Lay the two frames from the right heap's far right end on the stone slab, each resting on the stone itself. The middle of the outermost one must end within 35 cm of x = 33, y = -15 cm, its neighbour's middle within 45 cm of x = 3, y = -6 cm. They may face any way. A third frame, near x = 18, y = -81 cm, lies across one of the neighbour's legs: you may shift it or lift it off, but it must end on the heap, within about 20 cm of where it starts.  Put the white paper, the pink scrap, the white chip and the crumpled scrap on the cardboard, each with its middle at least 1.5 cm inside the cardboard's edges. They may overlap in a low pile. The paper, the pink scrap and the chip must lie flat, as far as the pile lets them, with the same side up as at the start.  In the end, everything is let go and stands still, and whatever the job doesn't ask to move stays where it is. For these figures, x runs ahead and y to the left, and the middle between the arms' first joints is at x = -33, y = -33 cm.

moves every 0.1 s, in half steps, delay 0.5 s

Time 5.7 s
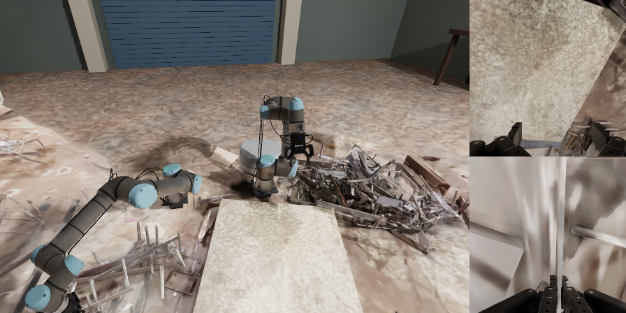C531 R334790404502594533456471585007 L582678521509587452599499517088

R496460516490514483493
R492440523485520479493
R495434522484520480493
R496436520485518483493
R498454514490514487493
R499468508494508493493
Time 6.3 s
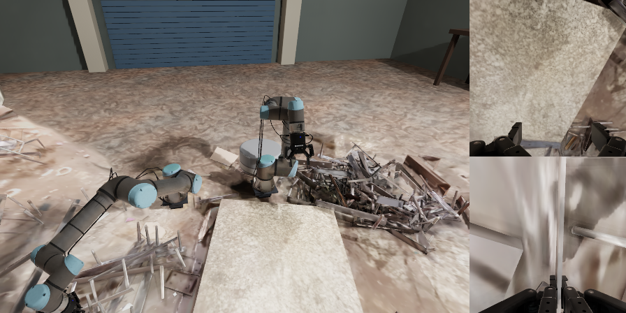C531 R334790404504594533457472586007 L582678521509587452599499517088

R500480504495504496493
R500486500
R500490500
R501492498
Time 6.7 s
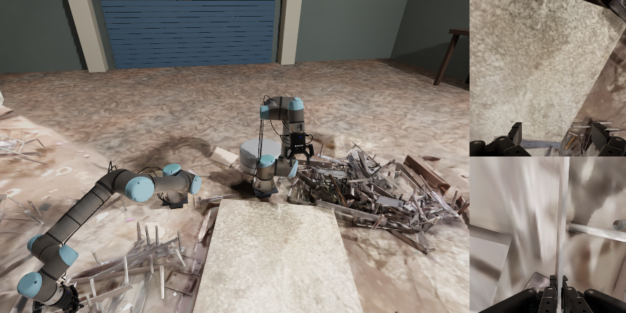C531 R333784407514595527462480590007 L582678521509587452599499517088

R501494498
R501496498
hold
hold
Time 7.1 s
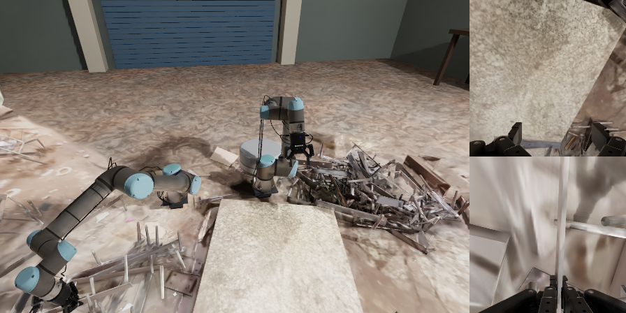C531 R333781408517595525464483592007 L582678521509587452599499517088

hold
hold
R502488505499504497493
R504474510497508497493
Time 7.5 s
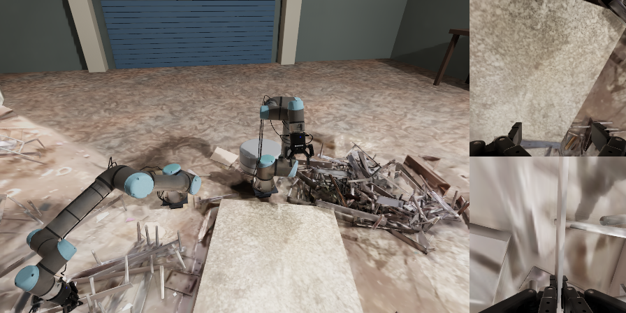C531 R333780408517596524464484592007 L582678521509587452599499517088

R517438522493516497493
R530408532488522497493
R555376539486524503493
R580352542483522508493
R610344538484518513493
R636344533483512515493
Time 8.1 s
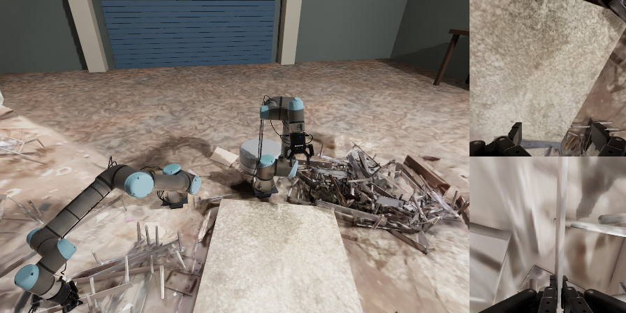C531 R333779408518596523465484592007 L582678521509587452599499517088

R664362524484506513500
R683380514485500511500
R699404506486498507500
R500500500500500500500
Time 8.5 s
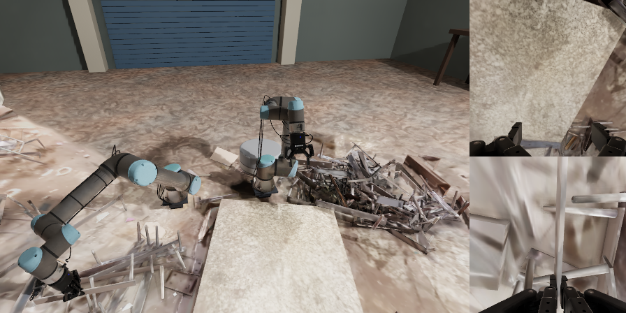C531 R339765412519597516474489596004 L582678521509587452599499517088

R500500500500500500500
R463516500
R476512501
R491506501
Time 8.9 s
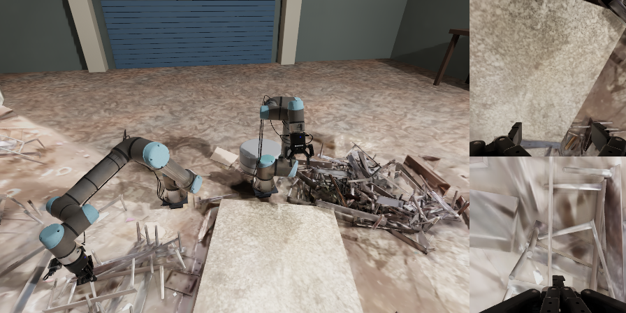C531 R360746415513599508477495597000 L582678521509587452599499517088

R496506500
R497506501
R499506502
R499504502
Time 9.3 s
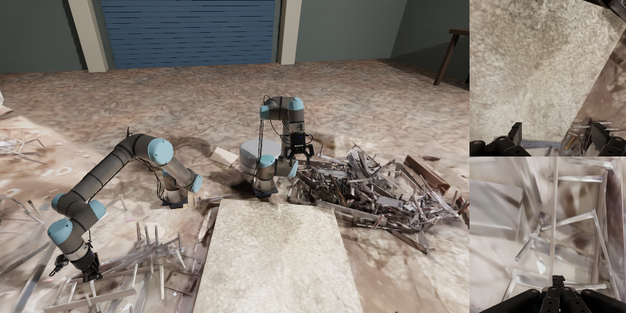C531 R361745415513599507477496597000 L582678521509587452599499517088

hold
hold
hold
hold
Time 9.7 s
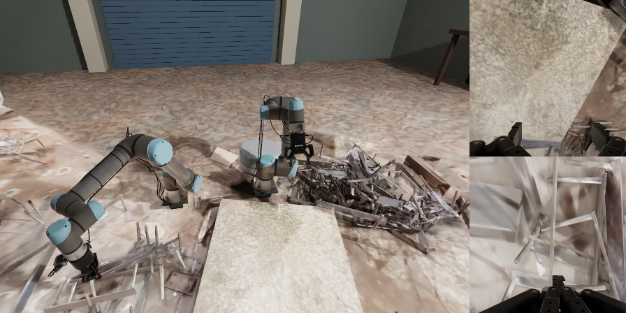C531 R360746415513599508477496597000 L582678521509587452599499517088

R487508499498500499536
R471514496497502497536
R436530492493502495536
R403544489491504492536
R367562485488506488521
R341574481486506487507
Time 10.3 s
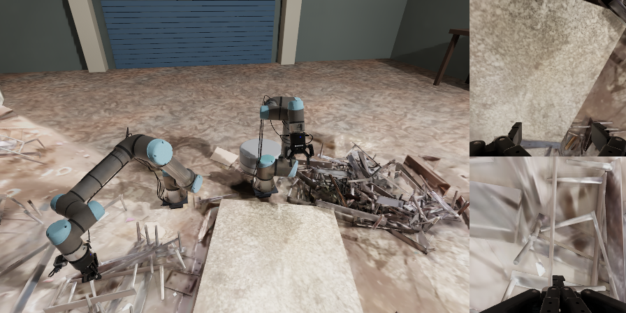C531 R360746415513599508477495597000 L582678521509587452599499517088

R350596480486506487500
R366614483486506487500
R407628484489504491500
R443636487492504494500
